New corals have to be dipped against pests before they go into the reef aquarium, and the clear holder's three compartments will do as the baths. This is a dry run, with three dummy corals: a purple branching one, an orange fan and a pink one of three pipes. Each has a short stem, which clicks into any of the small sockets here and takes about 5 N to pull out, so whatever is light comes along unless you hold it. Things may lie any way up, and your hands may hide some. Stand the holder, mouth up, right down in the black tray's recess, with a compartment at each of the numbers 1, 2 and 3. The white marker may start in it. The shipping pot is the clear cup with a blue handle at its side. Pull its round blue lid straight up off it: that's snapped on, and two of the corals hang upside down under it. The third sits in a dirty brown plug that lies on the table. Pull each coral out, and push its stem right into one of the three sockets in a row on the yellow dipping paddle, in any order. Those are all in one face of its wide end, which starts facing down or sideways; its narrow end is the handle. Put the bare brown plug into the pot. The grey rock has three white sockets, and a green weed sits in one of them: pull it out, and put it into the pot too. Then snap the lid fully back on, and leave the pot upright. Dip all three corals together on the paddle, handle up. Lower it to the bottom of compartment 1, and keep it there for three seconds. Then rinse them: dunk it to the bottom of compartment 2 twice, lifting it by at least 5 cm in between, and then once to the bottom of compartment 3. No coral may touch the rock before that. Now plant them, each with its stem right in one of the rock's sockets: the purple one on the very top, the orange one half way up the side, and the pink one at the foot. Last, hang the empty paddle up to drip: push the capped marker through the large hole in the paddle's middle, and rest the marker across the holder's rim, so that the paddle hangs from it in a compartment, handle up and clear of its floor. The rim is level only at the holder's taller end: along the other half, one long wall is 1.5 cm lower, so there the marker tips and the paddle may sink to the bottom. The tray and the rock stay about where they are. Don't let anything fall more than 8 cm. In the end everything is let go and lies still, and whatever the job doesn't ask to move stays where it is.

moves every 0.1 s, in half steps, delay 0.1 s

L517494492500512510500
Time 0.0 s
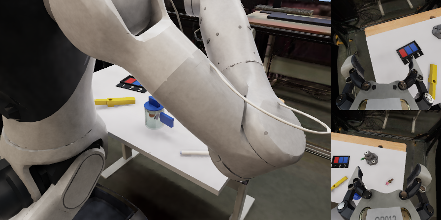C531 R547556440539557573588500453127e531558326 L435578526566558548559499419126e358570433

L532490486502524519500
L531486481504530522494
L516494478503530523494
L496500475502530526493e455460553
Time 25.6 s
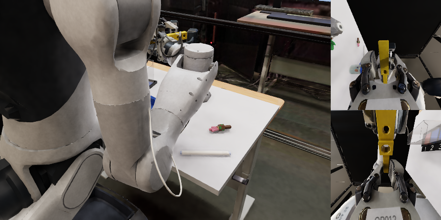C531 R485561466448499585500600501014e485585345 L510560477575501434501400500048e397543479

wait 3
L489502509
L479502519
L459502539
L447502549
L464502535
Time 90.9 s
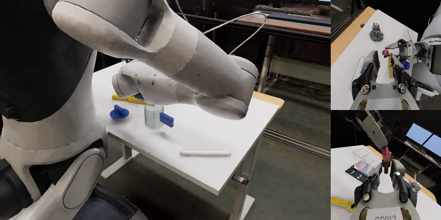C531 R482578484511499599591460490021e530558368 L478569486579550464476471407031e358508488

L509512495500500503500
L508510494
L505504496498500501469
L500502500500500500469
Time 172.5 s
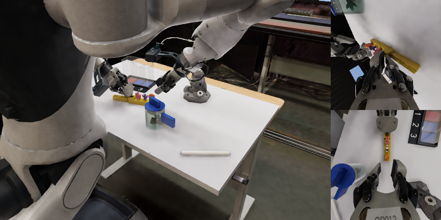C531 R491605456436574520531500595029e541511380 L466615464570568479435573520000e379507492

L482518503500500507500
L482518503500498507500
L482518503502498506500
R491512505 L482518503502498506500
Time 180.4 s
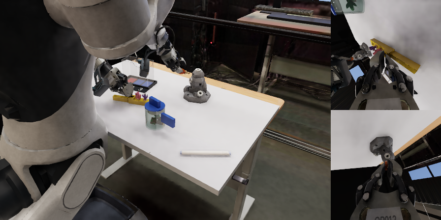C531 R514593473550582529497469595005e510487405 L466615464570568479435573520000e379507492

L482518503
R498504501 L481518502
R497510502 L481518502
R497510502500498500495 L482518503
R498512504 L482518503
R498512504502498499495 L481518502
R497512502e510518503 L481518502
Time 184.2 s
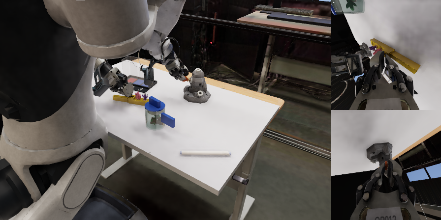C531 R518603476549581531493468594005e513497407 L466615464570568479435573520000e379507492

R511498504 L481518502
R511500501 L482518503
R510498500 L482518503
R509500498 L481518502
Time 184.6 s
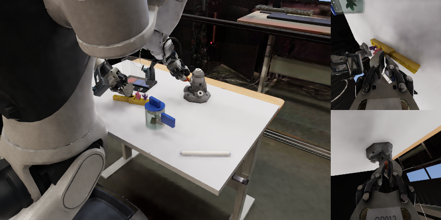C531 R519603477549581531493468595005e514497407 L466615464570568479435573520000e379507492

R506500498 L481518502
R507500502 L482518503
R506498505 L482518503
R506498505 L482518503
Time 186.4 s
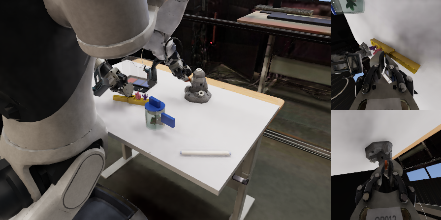C531 R521603477550580532493468594013e514497406 L466615464570568479435573520000e379507492

R496504501 L481518502
R465492491498498504500 L481518502
R439480484498498507500 L482518503
R447482490 L482518503
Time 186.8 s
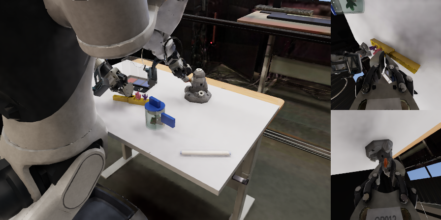C531 R519601476551580531494467594020e515496406 L466615464570568479435573520000e379507492

R459496489499500518500 L481518502
R461506482496502534500 L481518502
R461508482496502541500 L482518503
R462508484496502541500 L482518503
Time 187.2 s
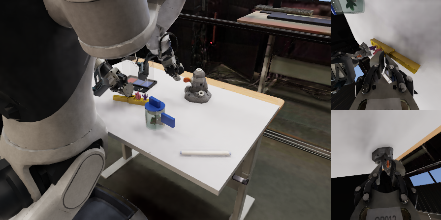C531 R511600473538588530499468595020e518493403 L466615464570568479435573520000e379507492

R463508481496504541500 L481518502
R461508482496504541500e547520466 L481518502
R461508482496502541500e546524465 L482518503
R458510482495502542500 L482518503
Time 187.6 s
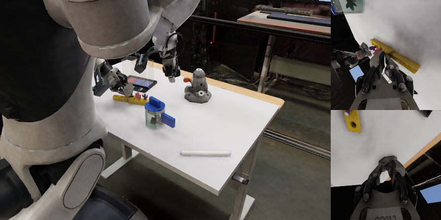C531 R505601470513595527510472595020e526495396 L466615464570568479435573520000e379507492

R460508481495502542500 L481518502
R464508482496504541500 L481518502
R467508483496504541505 L482518503
R464508482496504541505 L482518503
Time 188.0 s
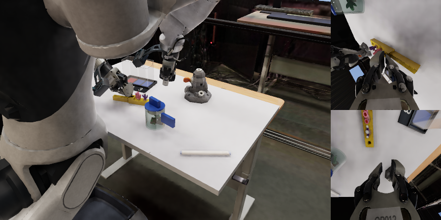C531 R498603466485596524519479596021e533499390 L466615464570568479435573520000e379507492

R465506484496504541500 L481518502
R465506484496504541500 L481518502
R469506486496504538500 L482518503
R473506488496502531500 L482518503
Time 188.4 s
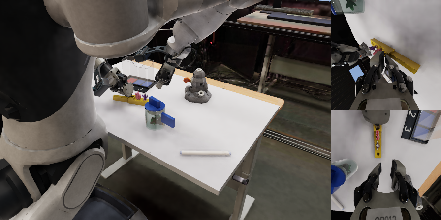C531 R492604462460589522527488596025e538505385 L466615464570568479435573520000e379507492

R477506490497502525500 L481518502
R484502495499502516500 L481518502
R488502494500502513500 L482518503
R484500495499500516500 L482518503
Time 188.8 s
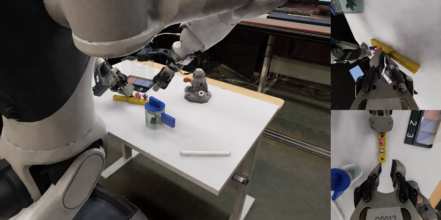C531 R489605461448582522530494595025e540510383 L466615464570568479435573520000e379507492

R482502493498500517500 L481518502
R484502495498502517500 L481518502
R482502493498502517500 L482518503
R488502497499500511500 L482518503
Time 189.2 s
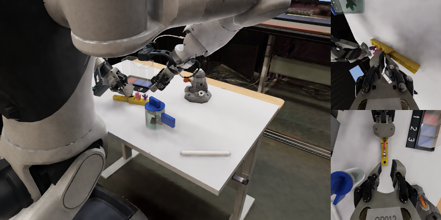C531 R486605459440577521531498595025e541513382 L466615464570568479435573520000e379507492

R492500499 L481518502
R494498502e496492505 L481518502
R493498500e496492505 L482518503
R496498501 L482518503
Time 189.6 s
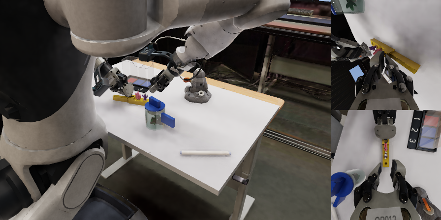C531 R486606459437575521531500595025e541514382 L466615464570568479435573520000e379507492

R494498502 L481518502
R493498500 L481518502
R493498500 L482518503
R493496500 L482518503
R493496500 L481518502
R493498500 L481518502
R492498499 L482518503
R492498499 L482518503
R492498499 L481518502
R492498499 L481518502
R492498499 L482518503
R494498499 L482518503
R496500501 L481518502
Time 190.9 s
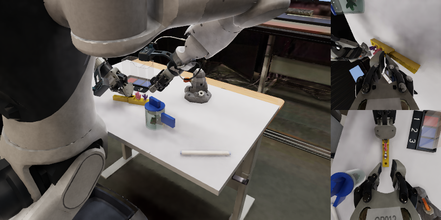C531 R486605459437575521531500595025e540513382 L466615464570568479435573520000e379507492

L481518502
L482518503
L482518503
L481518502
R488512504 L481518502
R479522506 L482518503
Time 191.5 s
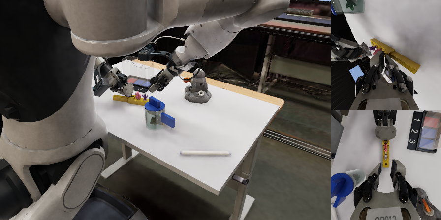C531 R485606459437575521531500595025e540514382 L466615464570568479435573520000e379507492

R477524503 L482518503
R490514503 L481518502
R491510505 L481518502
R491512505 L482518503
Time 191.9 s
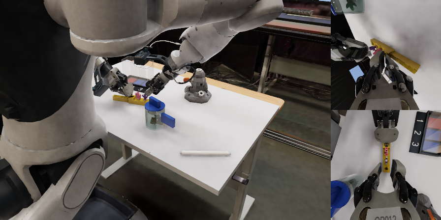C531 R481609460437575520531500595025e539516384 L466615464570568479435573520000e379507492

R488512501 L482518503
R491512502 L481518502
R492510503501498502500e491496515 L481518502
R492510503e489496516 L482518503
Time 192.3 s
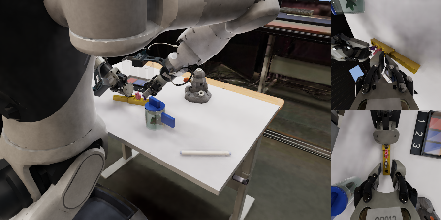C531 R479611460436574521530500595025e538517386 L466615464570568479435573520000e379507492

R497512502 L482518503
R498508501 L481518502
R500504500499500498475 L481518502
R502504499499500498475 L482518503
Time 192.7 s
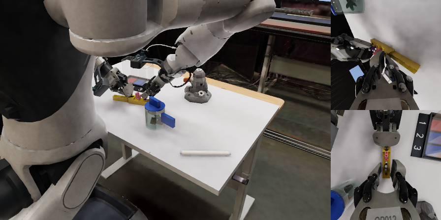C531 R478612461436574520530499595019e537517388 L466615464570568479435573520000e379507492

R500502500500500500486 L482518503
R503502500500500500494 L482518503
R503502500500500500494 L481518502
R502502499500500500494 L481518502
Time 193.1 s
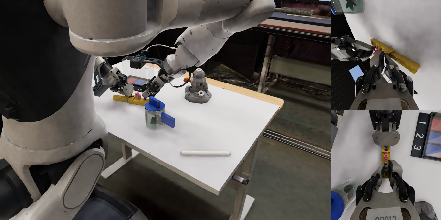C531 R478613461436574520530500595006e536517388 L466615464570568479435573520000e379507492

L481518502
L482518503
L482518503
L481518502
L481518502
L482518503
L482518503
L481518502
R502488499 L481518502
R500474497 L482518503
R500464497 L482518503
R499460498 L482518503
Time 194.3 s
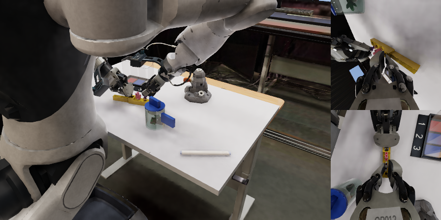C531 R478610461436574520530500595006e537515387 L466615464570568479435573520000e379507492

R498474501 L482518503
R497486502 L482518503
R498494501 L482518503
R497496500 L482518503
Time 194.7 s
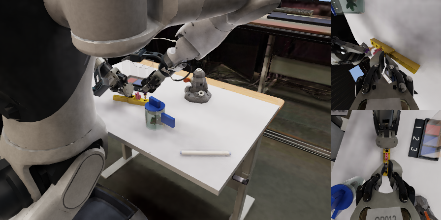C531 R478606460436574520530500595006e538512386 L466615464570568479435573520000e379507492

R497496500 L482518503
R497496502 L482518503
R497496502 L482518503
R498496501 L482518503
R498496501 L482518503
R498496501 L482518503
R498496501 L482518503
R498496501 L482518503
L482518503
L482518503
L482518503
L482518503
R523468500499508498494 L482518503
R548436501497516500494 L482518503
R569442508500520500494 L482518503
R571466511500524500494 L482518503
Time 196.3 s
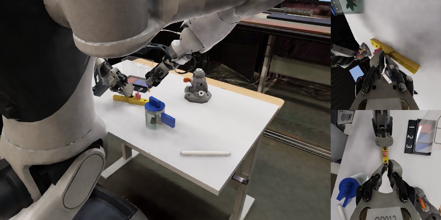C531 R484598461437574524537501593006e540508382 L466615464570568479435573520000e379507492

R569480508497524500494 L482518503
R569478510499524498494 L482518503
R573478512500524500494 L482518503
R571478511500524500494 L482518503
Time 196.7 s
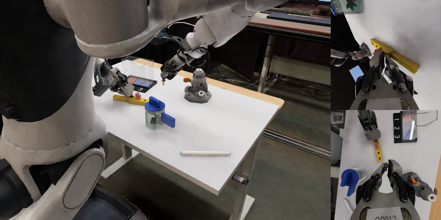C531 R497593463441574534552502585006e543504375 L466615464570568479435573520000e379507492

R574480511497526500494 L482518503
R574478514497526500494 L482518503
R575478515500526500494 L482518503
R573480517500526500494e509504475 L482518503
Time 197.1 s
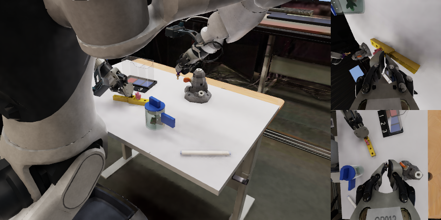C531 R510588465447573543566504575006e545502370 L466615464570568479435573520000e379507492

R575482518499526498494e508506481 L482518503
R566482520500524500494 L482518503
R543490513500514500494 L482518503
R537492512500512500494 L482518503
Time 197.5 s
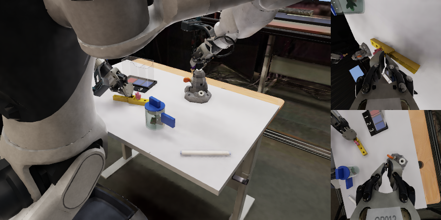C531 R523585468454574550577505563006e546502366 L466615464570568479435573520000e379507492

R535492513498512501494 L482518503
R537492512499512498494 L482518503
R530494510499510498494 L482518503
R523496507500508500494 L482518503
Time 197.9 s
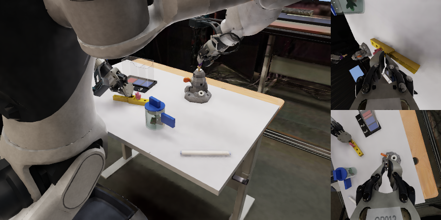C531 R529583470457574553581506558006e546502366 L466615464570568479435573520000e379507492

R520498507499506498494 L482518503
R518500507499506498494 L482518503
R516500505 L482518503
R516500505500504500494 L482518503
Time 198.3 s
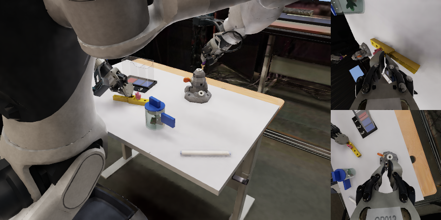C531 R532582472460574554584506554006e546502366 L466615464570568479435573520000e379507492

R515500503500506500494 L482518503
R511500501 L482518503
R506502501 L482518503
R503502500 L482518503
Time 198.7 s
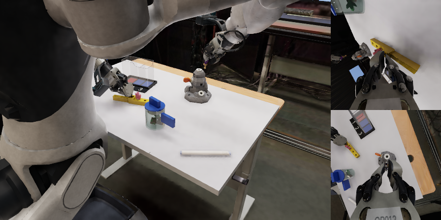C531 R534581472461573556585506552006e546502367 L466615464570568479435573520000e379507492

R503502500 L482518503
R503502500 L482518503
R503502500 L482518503
L482518503
L482518503
L482518503
R498502504 L482518503
R496502508 L482518503
R493502508 L482518503
R492502509500500497494 L482518503
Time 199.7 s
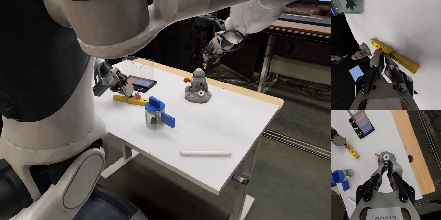C531 R534582473462574556586506551006e546502367 L466615464570568479435573520000e379507492

R491500512 L482518503
R489500509 L482518503
R489500509 L482518503
R493502510502500499494 L482518503
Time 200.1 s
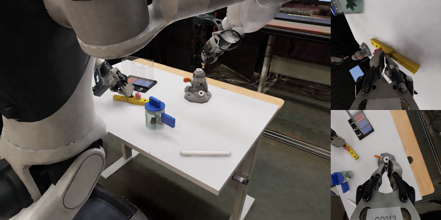C531 R533582475463574556586504551006e545502369 L466615464570568479435573520000e379507492

R493500510 L482518503
R492500509 L482518503
R493500510 L482518503
R492502509502500499494 L482518503
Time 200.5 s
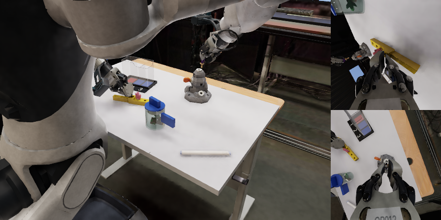C531 R532582477463574556586504551006e545502370 L466615464570568479435573520000e379507492

R493506508 L482518503
R492508506 L482518503
R492508503 L482518503
R497508502 L482518503
